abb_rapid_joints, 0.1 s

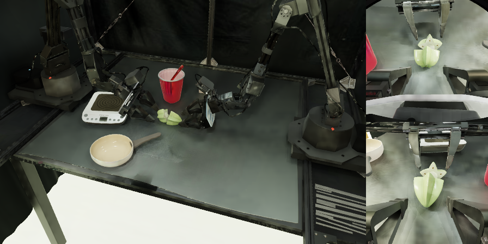R joints -4 26 51 -17 -54 5, -20 -22 25, -16 91 -39, 99 17 -1, 54. L joints -13 17 62 -19 -49 6, -23 83 23, 8 -87 -48, -100 -8 -2, 54. Camera -789 -276 617, 76 25 -60, 31 -95 0
T_ROB_R: MoveAbsJ [-4.3,25.7,51.2,-17.4,-53.5,4.9], vmax, fine, tool0;
T_ROB_R: g_MoveTo 53.8;
T_ROB_L: MoveAbsJ [-13.0,17.1,62.0,-19.5,-49.5,6.2], vmax, fine, tool0;
T_ROB_L: g_MoveTo 53.7;

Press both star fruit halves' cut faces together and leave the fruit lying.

T_ROB_R: MoveAbsJ [-4.9,26.6,51.2,-18.4,-54.2,4.8], vmax, fine, tool0;
T_ROB_R: g_MoveTo 54.4;
T_ROB_L: MoveAbsJ [-12.6,17.8,61.9,-19.4,-50.0,5.4], vmax, fine, tool0;
T_ROB_L: g_MoveTo 54.4;
